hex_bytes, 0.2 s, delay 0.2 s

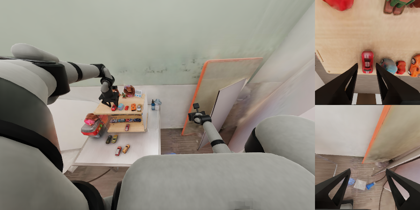R 342 629 520, 14 68 72, 98 -22 2, 89. L -301 422 433, -2 100 0, 100 2 5, 45. Base. Camera 693, 0 69 72, 100 0 0

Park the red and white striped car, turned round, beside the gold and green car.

8008008008008008000208057FF8047F48037F38C2800800800
